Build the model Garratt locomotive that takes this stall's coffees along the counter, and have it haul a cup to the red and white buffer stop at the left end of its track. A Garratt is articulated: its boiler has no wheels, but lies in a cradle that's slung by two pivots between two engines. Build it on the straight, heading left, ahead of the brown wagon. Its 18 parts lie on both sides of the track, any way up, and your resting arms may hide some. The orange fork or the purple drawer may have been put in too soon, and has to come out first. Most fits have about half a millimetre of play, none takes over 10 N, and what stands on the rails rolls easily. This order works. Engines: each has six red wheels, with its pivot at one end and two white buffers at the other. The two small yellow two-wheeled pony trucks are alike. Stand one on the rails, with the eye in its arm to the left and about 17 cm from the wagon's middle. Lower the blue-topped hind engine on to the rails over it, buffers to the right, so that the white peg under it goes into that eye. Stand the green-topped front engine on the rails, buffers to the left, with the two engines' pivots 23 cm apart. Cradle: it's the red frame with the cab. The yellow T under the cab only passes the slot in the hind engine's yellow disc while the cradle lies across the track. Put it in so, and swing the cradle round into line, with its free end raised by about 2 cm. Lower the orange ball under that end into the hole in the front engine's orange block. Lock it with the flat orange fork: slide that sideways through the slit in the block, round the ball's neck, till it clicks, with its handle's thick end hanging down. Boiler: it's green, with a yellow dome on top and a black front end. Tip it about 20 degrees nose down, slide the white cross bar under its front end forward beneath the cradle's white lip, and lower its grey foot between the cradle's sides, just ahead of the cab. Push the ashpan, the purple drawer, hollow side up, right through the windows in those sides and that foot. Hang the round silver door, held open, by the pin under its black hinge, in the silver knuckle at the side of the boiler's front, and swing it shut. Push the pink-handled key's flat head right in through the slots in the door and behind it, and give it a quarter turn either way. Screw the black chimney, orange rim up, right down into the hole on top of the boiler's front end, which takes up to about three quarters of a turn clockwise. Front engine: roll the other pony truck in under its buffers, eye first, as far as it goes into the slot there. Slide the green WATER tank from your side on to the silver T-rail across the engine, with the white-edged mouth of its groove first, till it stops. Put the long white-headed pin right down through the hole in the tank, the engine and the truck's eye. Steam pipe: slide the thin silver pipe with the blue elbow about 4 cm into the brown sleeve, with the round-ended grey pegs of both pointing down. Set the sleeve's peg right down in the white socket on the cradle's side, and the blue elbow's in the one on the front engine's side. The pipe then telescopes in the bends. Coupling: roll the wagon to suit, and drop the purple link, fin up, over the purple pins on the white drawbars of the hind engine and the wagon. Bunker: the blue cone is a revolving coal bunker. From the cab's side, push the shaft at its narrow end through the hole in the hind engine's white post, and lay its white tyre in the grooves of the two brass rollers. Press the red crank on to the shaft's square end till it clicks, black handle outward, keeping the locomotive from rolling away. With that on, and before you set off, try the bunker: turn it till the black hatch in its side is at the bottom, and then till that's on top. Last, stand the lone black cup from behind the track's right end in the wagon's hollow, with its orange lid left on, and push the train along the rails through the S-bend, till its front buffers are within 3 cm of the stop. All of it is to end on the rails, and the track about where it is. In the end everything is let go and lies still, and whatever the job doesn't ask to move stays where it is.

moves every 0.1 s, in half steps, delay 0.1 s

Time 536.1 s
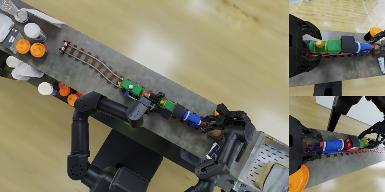C585 R584838238436575488540547579035e574771180 L525838272535593509453525415070e428782265

R502496502 L502494502
Re502494496 L502494500
R504492502e500496500 L500486502
R510484503e500492500 L498480502502500496500
R522474502 L494466501
